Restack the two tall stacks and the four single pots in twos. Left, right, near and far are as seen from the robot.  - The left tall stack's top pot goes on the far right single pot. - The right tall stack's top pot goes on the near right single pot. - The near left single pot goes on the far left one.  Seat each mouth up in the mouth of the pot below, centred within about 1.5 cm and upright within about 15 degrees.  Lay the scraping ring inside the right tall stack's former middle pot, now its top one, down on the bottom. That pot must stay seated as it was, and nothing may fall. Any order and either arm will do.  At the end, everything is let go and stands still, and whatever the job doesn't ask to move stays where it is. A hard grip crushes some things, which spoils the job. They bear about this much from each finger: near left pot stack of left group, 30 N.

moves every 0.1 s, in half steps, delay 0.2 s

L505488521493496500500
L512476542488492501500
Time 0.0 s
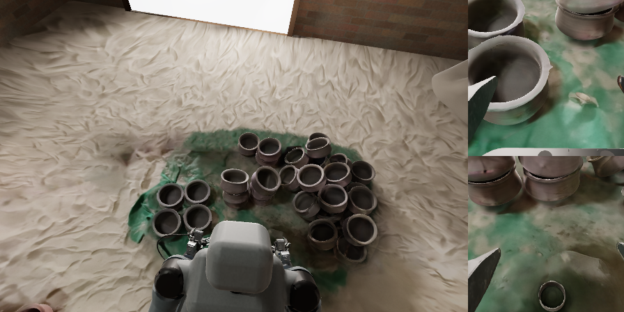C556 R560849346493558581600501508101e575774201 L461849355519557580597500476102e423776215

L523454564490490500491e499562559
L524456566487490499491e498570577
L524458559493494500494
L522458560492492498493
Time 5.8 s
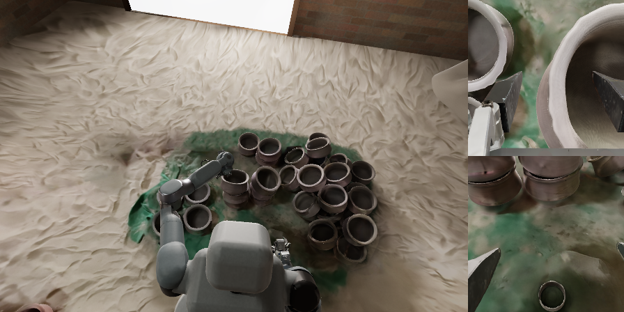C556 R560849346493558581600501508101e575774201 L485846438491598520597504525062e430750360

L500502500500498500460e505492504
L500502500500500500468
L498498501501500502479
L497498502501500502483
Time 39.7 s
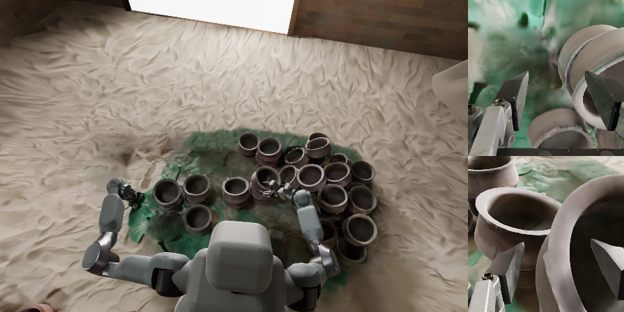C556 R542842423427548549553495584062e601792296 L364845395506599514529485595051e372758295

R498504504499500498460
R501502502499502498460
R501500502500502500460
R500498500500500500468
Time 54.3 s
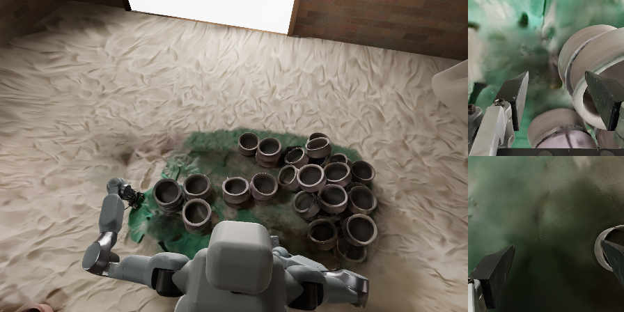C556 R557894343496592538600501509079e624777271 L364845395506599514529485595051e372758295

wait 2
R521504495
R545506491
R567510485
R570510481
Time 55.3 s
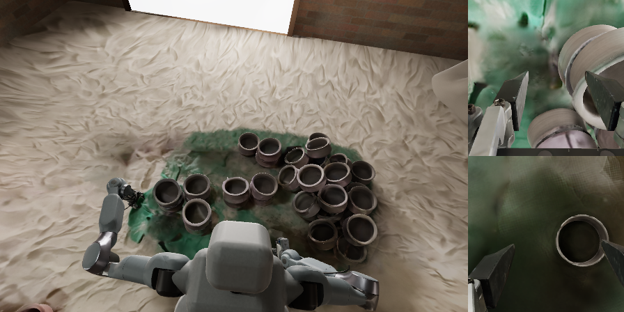C556 R572896340495592538600502509079e629769268 L364845395506599514529485595051e372758295

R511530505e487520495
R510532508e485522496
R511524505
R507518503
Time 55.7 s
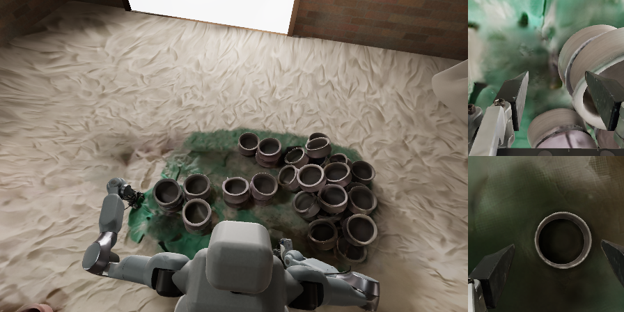C556 R577900341495592538600501509079e629769267 L364845395506599514529485595051e372758295

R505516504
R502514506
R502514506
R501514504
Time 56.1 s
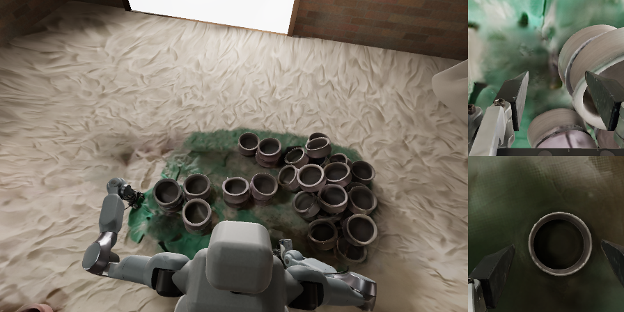C556 R578904341496592538600501509079e628772268 L364845395506599514529485595051e372758295

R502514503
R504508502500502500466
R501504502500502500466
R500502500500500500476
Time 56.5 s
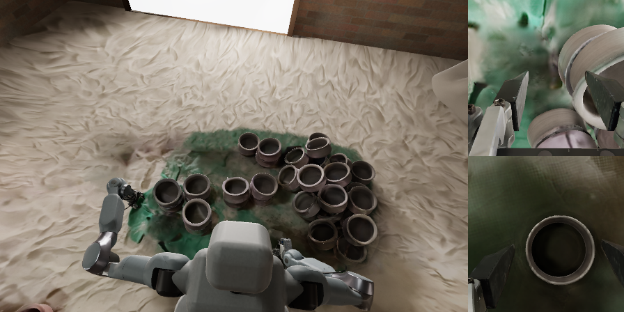C556 R578907342496592538600501509074e627774268 L364845395506599514529485595051e372758295

R502500499499500498490
R502500499499500498490
R500500500500500500490
hold
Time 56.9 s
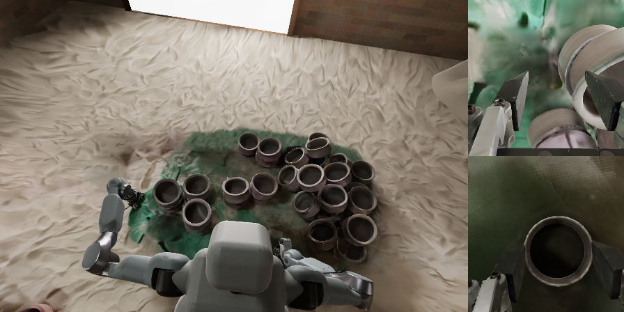C556 R578907343496592538600501508055e626774268 L364845395506599514529485595051e372758295

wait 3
R500478500
R499456503
R492436527
R481428547
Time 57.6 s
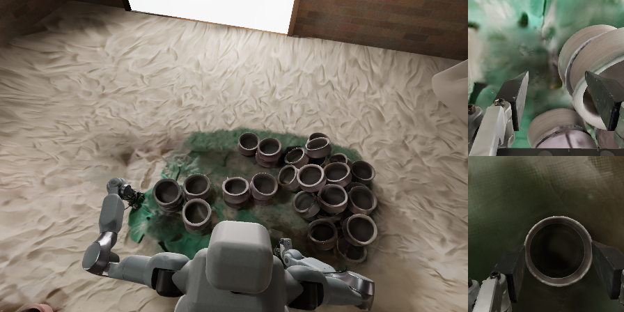C556 R578905342496593538600501508055e627773269 L364845395506599514529485595051e372758295

R478420576
R476420588
R475418593
R473418594
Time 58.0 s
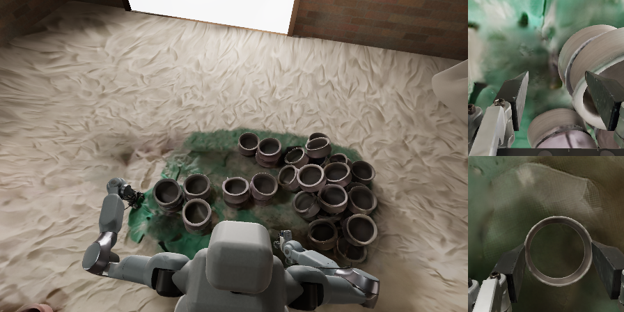C556 R576891352496593537600501508055e630769271 L364845395506599514529485595052e372758295

R473418591
R476418592
R476418592
R476420592e494490568
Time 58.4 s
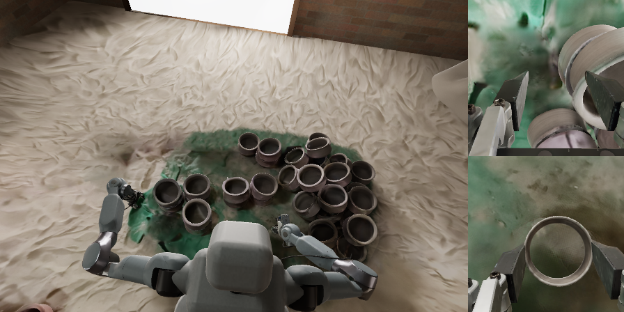C556 R572876369496593537600501508055e629769279 L364845395506599514529485595052e372758295

R477420594e494482575
R483422592
R481424589
R482424590
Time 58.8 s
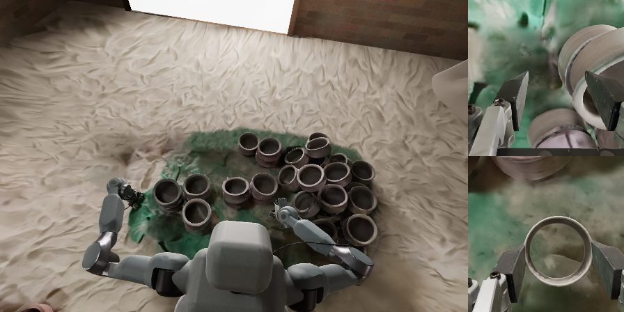C556 R567860386496593537600501508055e627768291 L364845395506599514529485595052e372758295

R488442584e492446586
R491460575e486452575
R496482544
R496492547
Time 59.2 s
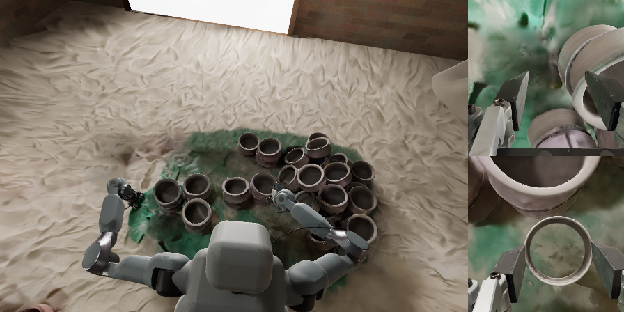C556 R563848403495592538600502508055e624762306 L364845395506599514529485595052e372758295

R488500557e473482553
R485504569e467478562
R493508571
R495518567
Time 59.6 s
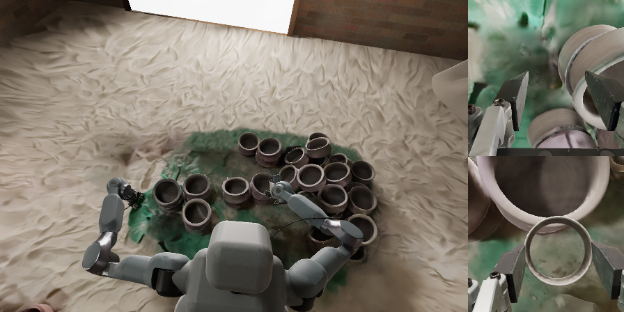C556 R560846413495592538600502509055e620758316 L364845395506599514529485595052e372758295

R492522562
R500516539e474474540
R502514530e479470536
R503514537
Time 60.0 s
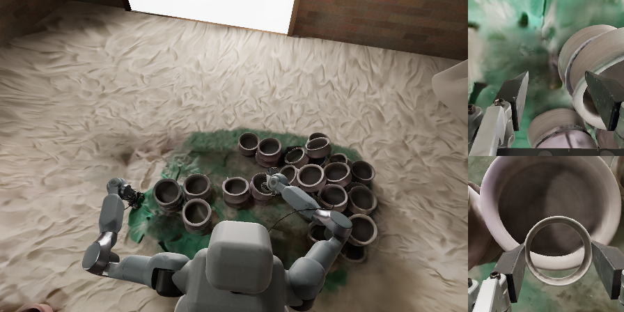C556 R557850426495592538600502509055e612757326 L364845395506599514529485595052e372758295

R495514535
R499512527
R500510522e481470528
R499510516e484462530
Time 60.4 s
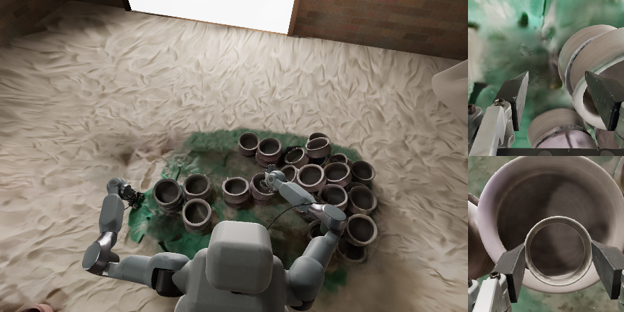C556 R556853432495592538600501509055e607754332 L364845395506599514529485595052e372758295

R505504518
R503506515
R499506513
R499508513e483474521
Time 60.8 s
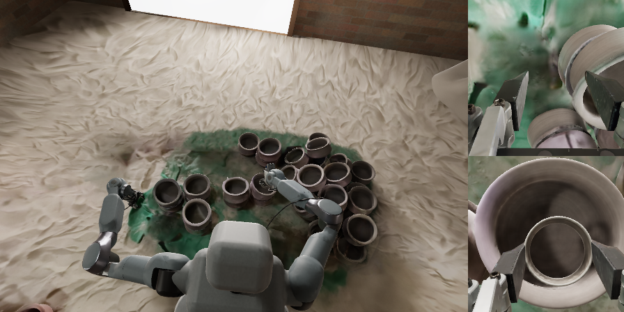C556 R555855435496592538600501508055e604750336 L364845395506599514529485595052e372758295

R500506507e484466523
R507498507
R505498504
hold
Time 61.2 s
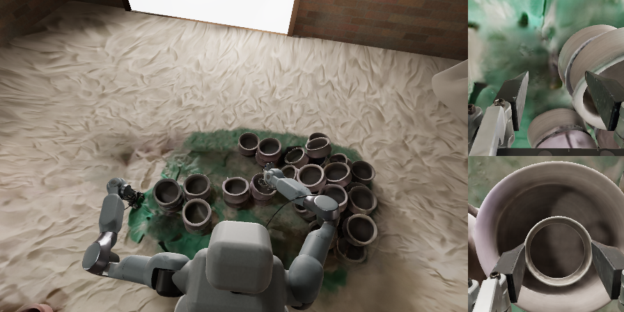C556 R555856437496592538600501508055e601746339 L364845395506599514529485595052e372758295

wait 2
R499520503
R501540504
R504558499
R507566500e468520513
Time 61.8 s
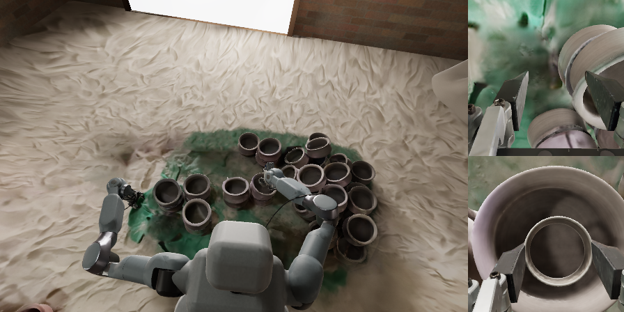C556 R555858438495592539600501509055e600747340 L364845395506599514529485595052e372758295

R506564505e461518515
R509556506
R511534505
R509530503
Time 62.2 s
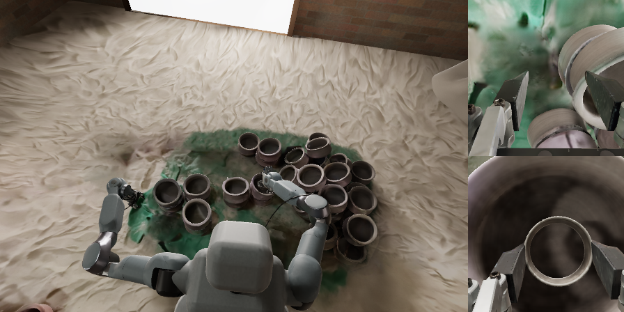C556 R554869439495592538600502509055e594751342 L364845395506599514529485595052e372758295

R503530505
R503532501
R504524499
R506518501e483502507
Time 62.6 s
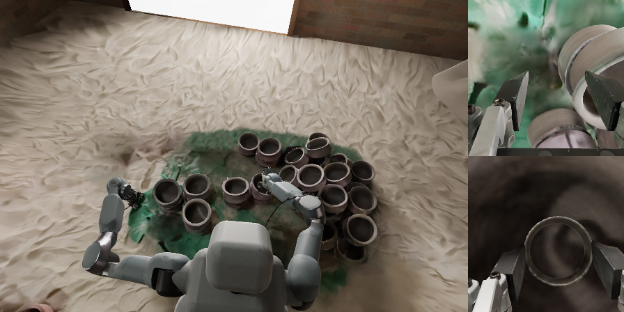C556 R555875440495592538600501509055e589754343 L364845395506599514529485595052e372758295

R503518501e483500507
R506514501
R504512502
R503516498
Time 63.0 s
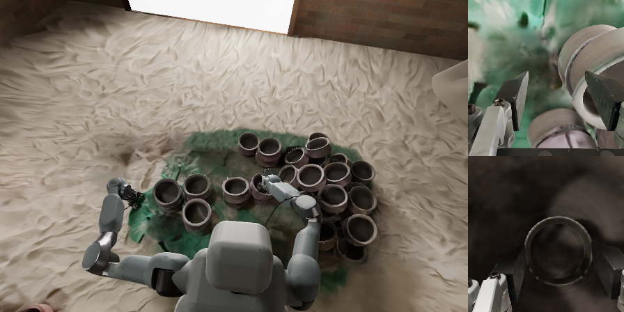C556 R555879440496592538600501509055e586756344 L364845395506599514529485595052e372758295

R501518494
R502510496
R501506497
R502504496
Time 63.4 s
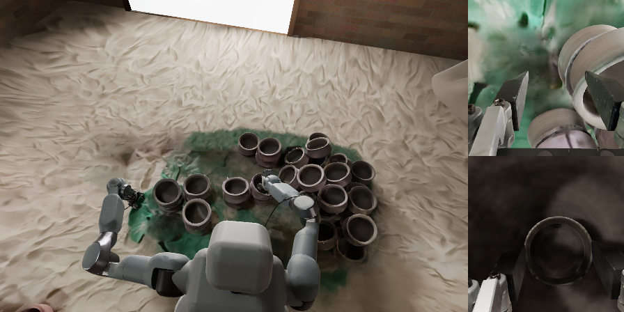C556 R555881441496592538600501508055e585757344 L364845395506599514529485595052e372758295

R502504496
R502504496
R502504496
R502504496
R501504497
R501504497500500500514
R502502496499500498511
R501500497497500499508
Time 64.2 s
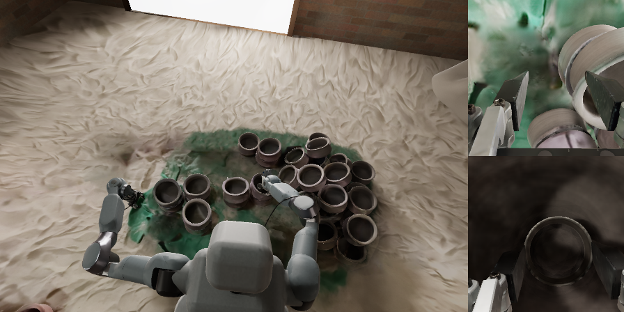C556 R555881441496592538600501508056e584757344 L364845395506599514529485595052e372758295

hold
R500472500
R499450496
R497424492
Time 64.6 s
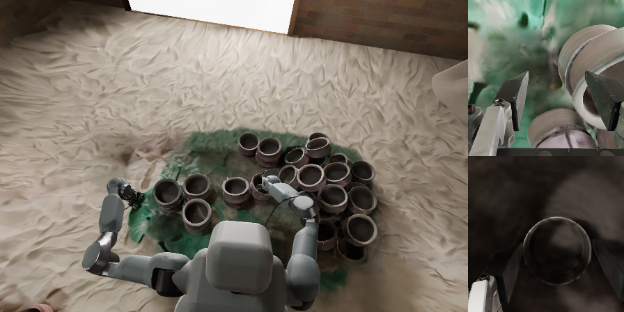C556 R556881440496593537600501508065e585756344 L364845395506599514529485595052e372758295

R491412487
R489406481
R488408476
R490420454
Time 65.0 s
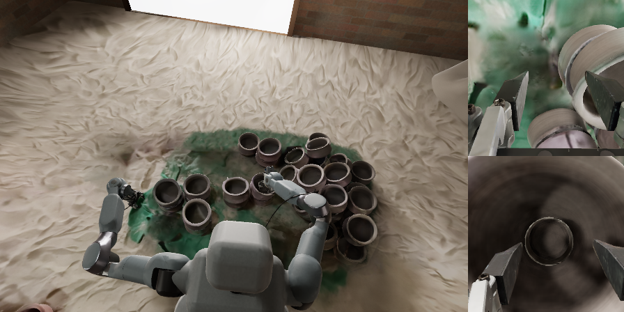C556 R557867438497593537600500507065e595747342 L364845395506599514529485595052e372758295

R492428435e561438472
R491450438e547448477
R492466450
R494486470
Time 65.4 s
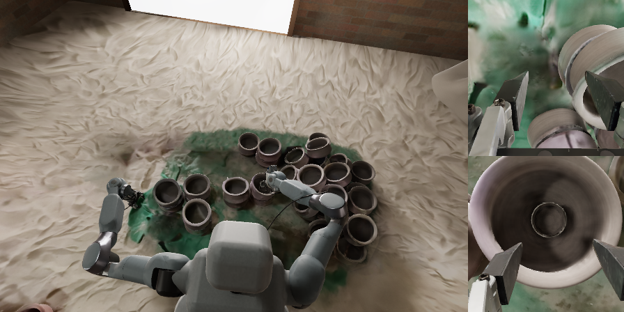C556 R558851429497593538600501507065e607737338 L364845395506599514529485595052e372758295

R496494491
R497496499
hold
hold
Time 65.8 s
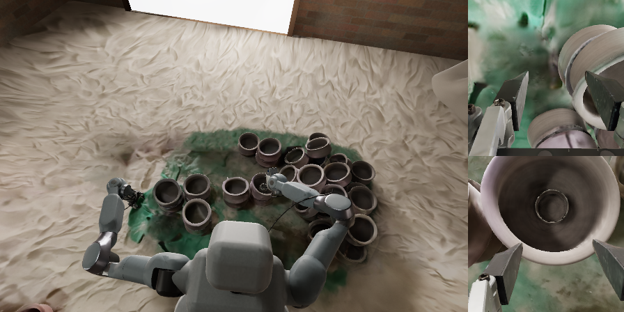C556 R557848424496593537600501508065e610733336 L364845395506599514529485595052e372758295

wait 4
L508502504501504504500
L517506510500510507500
L536510517501518512507
L542512522501522516507
L551512528504526517508
